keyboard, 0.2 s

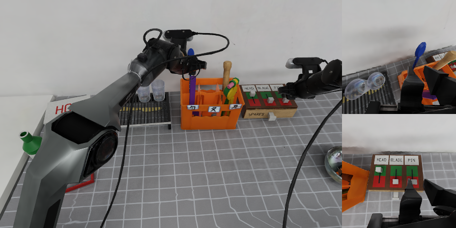R 390 490 513, -1 82 57, 100 1 0, 34. L 45 405 559, 34 68 65, 93 -14 -35, 30. Camera 589, -3 75 66, 100 3 0

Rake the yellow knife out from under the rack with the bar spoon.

L> d3 f6 w5
